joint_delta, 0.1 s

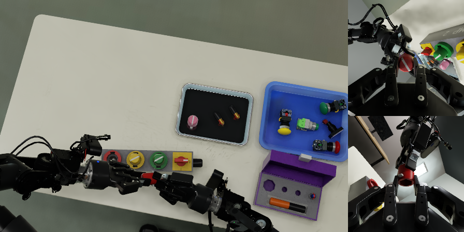R joints 25 -9 14 66 -42 37 40, 254 83 181, 20 96 22, 44 -29 85, 32. L joints -89 58 48 -111 63 3 -32, 247 112 195, 13 -84 -52, 53 50 -68, 32. Camera 135 9 1374, 25 4 -97, 18 -98 0

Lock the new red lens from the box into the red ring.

R499497503507503497490515 L500500500500500500500487
